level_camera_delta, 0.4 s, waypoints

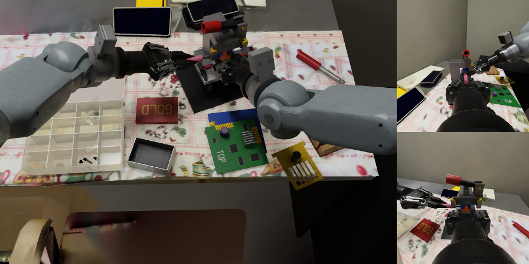R 63 764 619, -32 50 80, 93 1 36, 38. L -15 739 593, 87 36 34, 36 0 -93, 16. Camera 876, 0 88 47, 100 0 0

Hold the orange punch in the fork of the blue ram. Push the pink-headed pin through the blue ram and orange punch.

R500500500500500500462 L512501504500500500484
